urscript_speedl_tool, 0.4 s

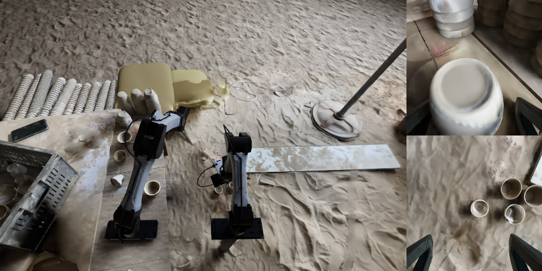R 125 1187 517, -17 94 29, 91 3 42, 80. L -244 929 697, -80 50 32, 37 0 93, 83. Camera 1427, 2 82 57, 100 -2 0

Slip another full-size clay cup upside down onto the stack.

speedl(in_tool([0.060, -0.050, -0.271, 0.13, 0.11, -0.13]), a=5) # right
rq_move(47) # right
speedl(in_tool([0.000, 0.000, 0.003, 0.01, 0.00, 0.01]), a=5) # left
rq_move(61) # left
